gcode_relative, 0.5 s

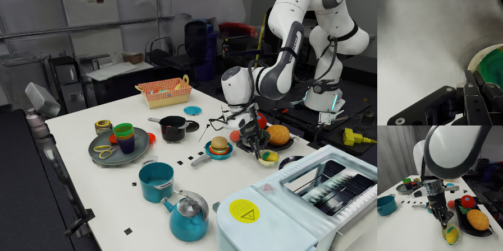R 576 79 38, -24 27 -93, -74 57 36, 4. Camera 1254 546 622, -52 -69 -50, -80 60 -1

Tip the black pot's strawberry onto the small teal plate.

G91 G1 X2.7 Y-4.5 Z13.7 A0.1 B0.1 C0.0 S35.3
